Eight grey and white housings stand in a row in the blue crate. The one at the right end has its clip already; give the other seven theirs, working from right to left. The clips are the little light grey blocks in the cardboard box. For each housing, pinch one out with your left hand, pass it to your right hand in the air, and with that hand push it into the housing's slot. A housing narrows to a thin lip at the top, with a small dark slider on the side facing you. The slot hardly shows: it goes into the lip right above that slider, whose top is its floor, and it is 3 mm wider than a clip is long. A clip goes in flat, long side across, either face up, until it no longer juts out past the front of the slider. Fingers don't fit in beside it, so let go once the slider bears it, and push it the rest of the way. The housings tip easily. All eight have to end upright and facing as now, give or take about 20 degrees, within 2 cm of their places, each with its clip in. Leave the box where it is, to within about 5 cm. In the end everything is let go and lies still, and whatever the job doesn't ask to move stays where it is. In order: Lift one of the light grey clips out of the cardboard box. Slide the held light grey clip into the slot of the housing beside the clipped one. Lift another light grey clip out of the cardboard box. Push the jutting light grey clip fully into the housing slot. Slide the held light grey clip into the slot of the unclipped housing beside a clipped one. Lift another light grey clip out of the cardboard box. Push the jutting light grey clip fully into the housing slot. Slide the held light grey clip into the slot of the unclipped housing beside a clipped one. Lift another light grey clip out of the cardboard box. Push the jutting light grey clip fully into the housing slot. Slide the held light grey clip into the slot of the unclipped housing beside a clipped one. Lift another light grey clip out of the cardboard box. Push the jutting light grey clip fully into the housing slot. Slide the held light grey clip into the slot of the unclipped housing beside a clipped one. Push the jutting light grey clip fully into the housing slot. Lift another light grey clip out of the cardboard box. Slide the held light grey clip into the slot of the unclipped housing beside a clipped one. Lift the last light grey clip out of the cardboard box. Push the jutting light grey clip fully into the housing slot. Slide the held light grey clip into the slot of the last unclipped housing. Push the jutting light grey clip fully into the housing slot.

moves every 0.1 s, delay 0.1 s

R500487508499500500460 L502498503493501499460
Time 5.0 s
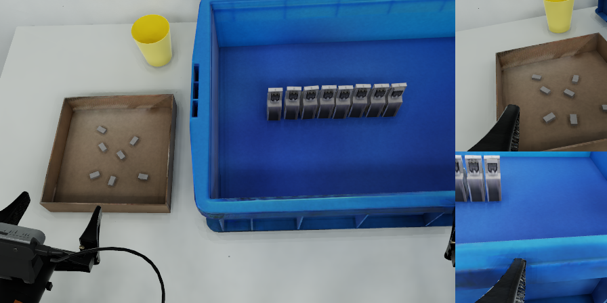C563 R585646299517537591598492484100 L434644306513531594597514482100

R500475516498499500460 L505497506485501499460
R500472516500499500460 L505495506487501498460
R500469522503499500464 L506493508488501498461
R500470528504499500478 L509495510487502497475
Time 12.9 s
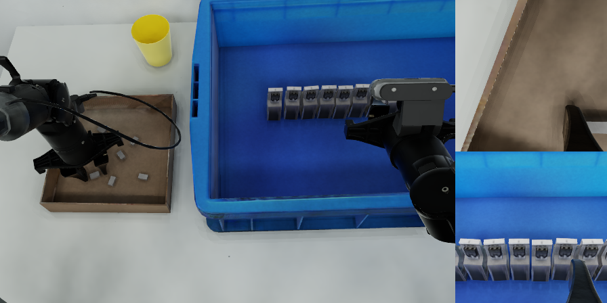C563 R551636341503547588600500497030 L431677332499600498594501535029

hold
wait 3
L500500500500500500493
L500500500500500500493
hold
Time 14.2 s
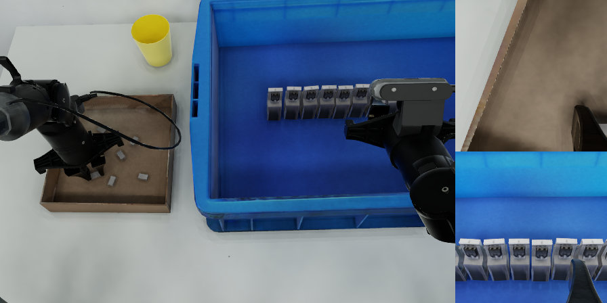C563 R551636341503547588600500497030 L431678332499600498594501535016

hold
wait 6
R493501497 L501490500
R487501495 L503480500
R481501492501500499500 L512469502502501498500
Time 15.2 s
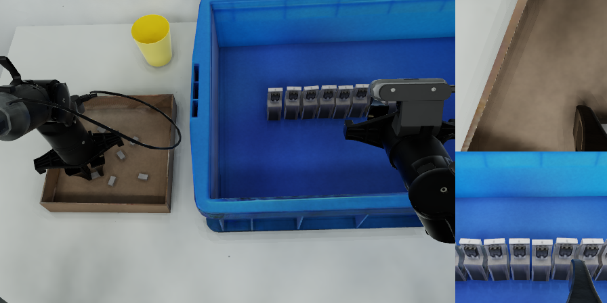C563 R551636340503547588600500497030 L431677332499600498594501535015

R478500490501499498500 L522462504504502497500
R480500491502499498500 L525464504504503497500
R477500489502498497500 L530466504504503497500
R473501488503498496500 L532466504504502497500
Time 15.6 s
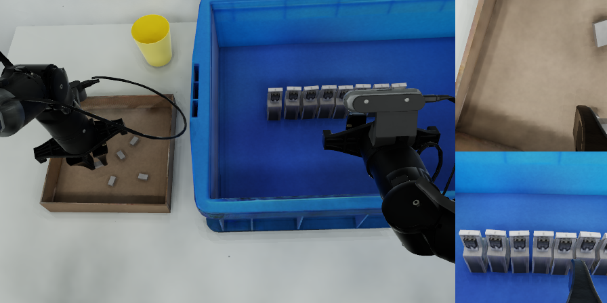C563 R544637338502546589600498498030 L435669333502600501594498533015

R472500487503497496500 L533466504505502496500
R471500487503497496500 L534466504505502496500
R470500487503497497500 L535466503505502496500
R471501487503498497500 L535467503504501497500
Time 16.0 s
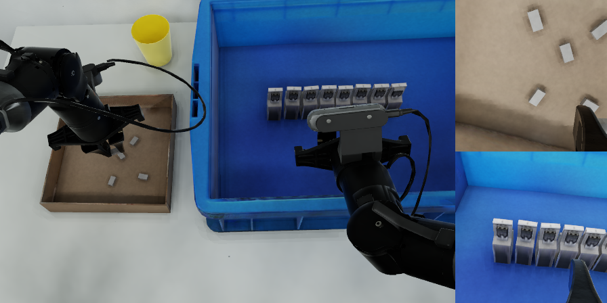C563 R533637333500543590600491504030 L446658335506600506595492530015

R471501486503498496500 L536469503504501496500
R470500486503497496500 L537470503505502496500
R471500487503497496500 L537471502505502496500
R471500487503497496500 L538472502505502496500
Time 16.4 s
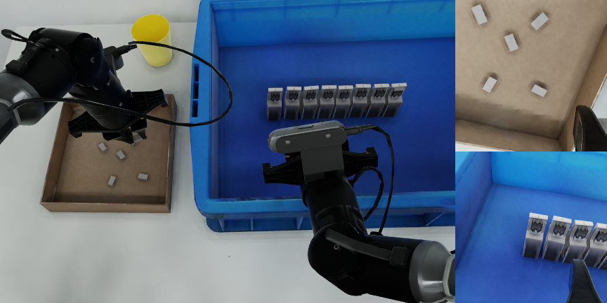C563 R523637330499540592599487507030 L456651337509599510595488527015

R471501486503497495500 L540472502505502496500
R471501486503497495500 L539474502504502496500
R471501487503497495500 L540477502504502497500
R470500488503497495500 L540480502504501497500
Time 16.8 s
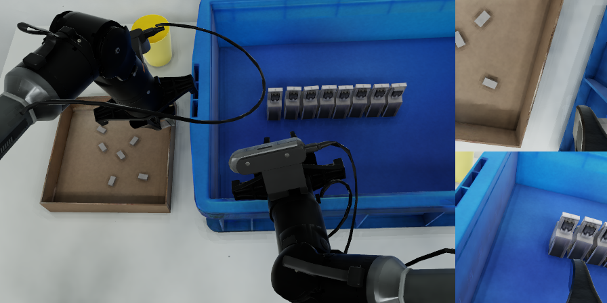C563 R511638325497537593597481511030 L471642338515597516596481523015

R470500489503496495500 L539482502504501497500
R475498498503497496500 L535484503503501498500
R482497505502498496500 L529487503503502499500
R487497509502498497500 L523489502503501499500
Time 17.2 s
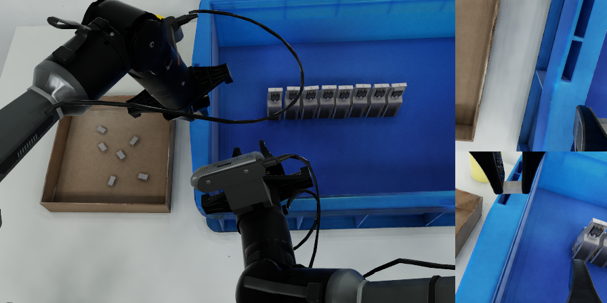C563 R500638323494535593596476515030 L484638339520596520595476520015

R491497510502498497500 L518491501
R492498509502498498500 L515491501502501500500
R492498507 L513492501
R492499506 L510493500
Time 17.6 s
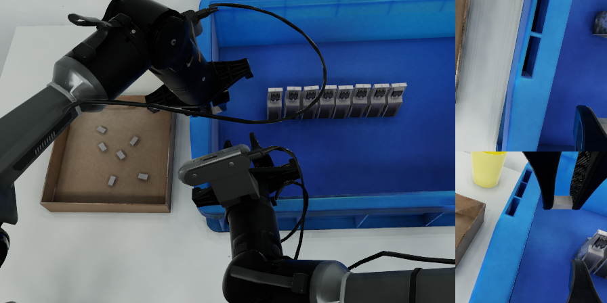C563 R498637325494534594595472515030 L490636339522595521595474519015

R493499504 L507495499501500500500
R494499506 L503496499
R495499507 L501496499
R495499509 L501496500
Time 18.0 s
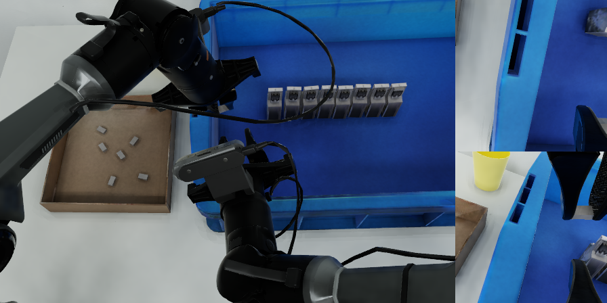C563 R496637327494533594595472516030 L492635339522595521595474518015

R496499507 L501496500
R496500505 L501496500
R497500502 L501497499
R497500501 L500497499
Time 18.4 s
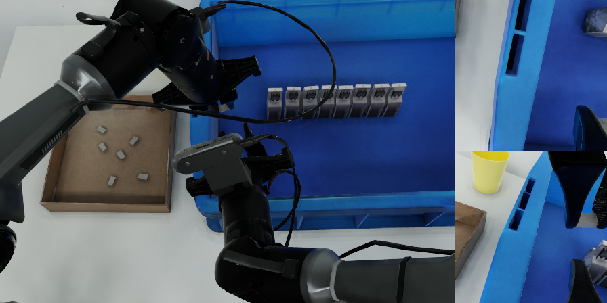C563 R496636329494533594595472515030 L493635339522595522595474518015

R497500501 L499498499
R497500501
R498500501
hold
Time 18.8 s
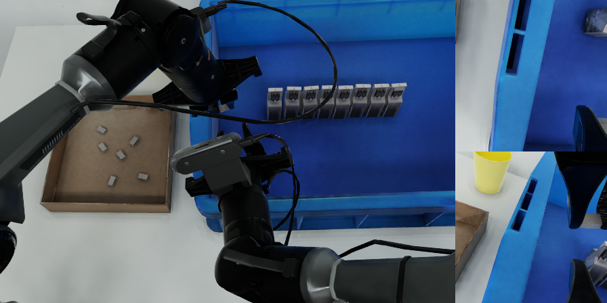C563 R495636329493533594595472516030 L493635339522595522595474518015

hold
hold
hold
R499501504499498500500
R498503507
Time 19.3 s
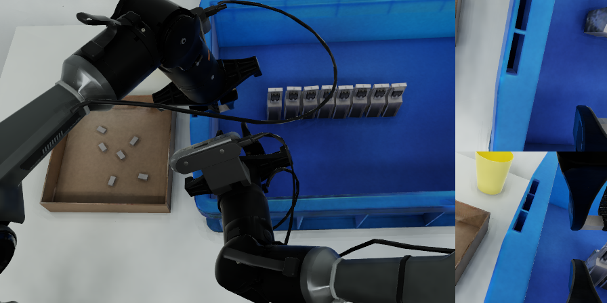C563 R495637329493533594594472517030 L493635339522595522595474518015

R497503508498497501500
R497503507499497501500
R497502507
R498500507
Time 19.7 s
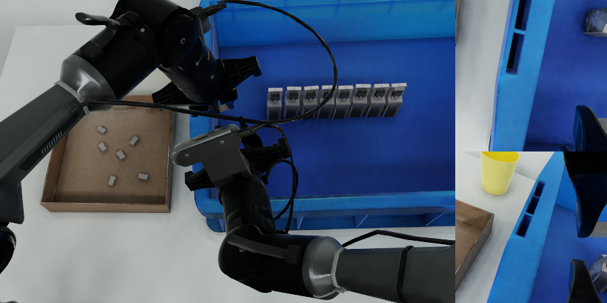C563 R494637332490535593594473521030 L493634339522595522595474518015

R498500507
R498499505
R498499502
hold
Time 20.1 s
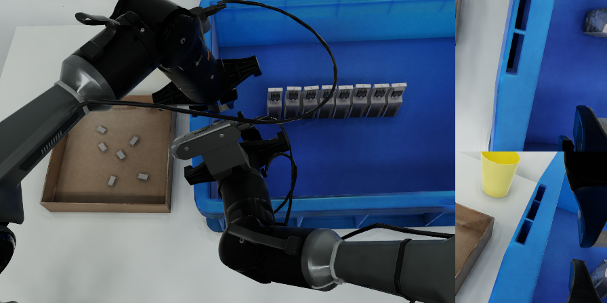C563 R494637334489535593594473521030 L493634339522595522595474518015

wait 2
R499499503
R498498505
R497498506
R498498505500500500494
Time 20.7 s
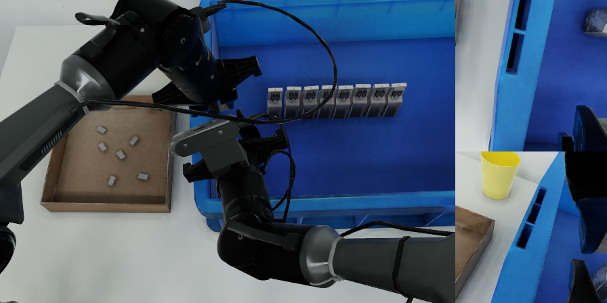C563 R493637335489535593594474521030 L493634339522595522595474518015

R498499504500500500494
R499499503
hold
hold
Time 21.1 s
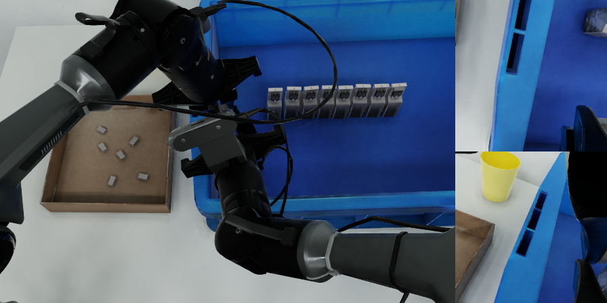C563 R493637336489535593594474521024 L493634339522595522595474518015

hold
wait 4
R500500500500500500488
R500500500500500500488
R500500500500500500494
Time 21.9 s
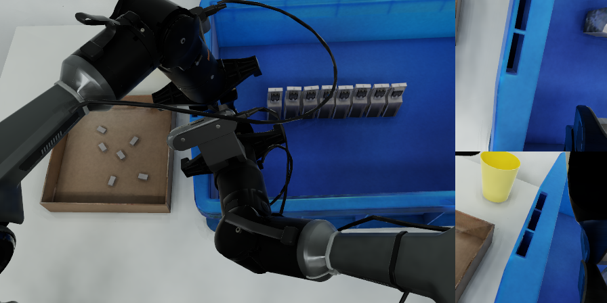C563 R493637336489535593594474521016 L493634339522595522595474518015

hold
hold
hold
R500500500500500500507
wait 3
L500500500500500500513
L500500500500500500513
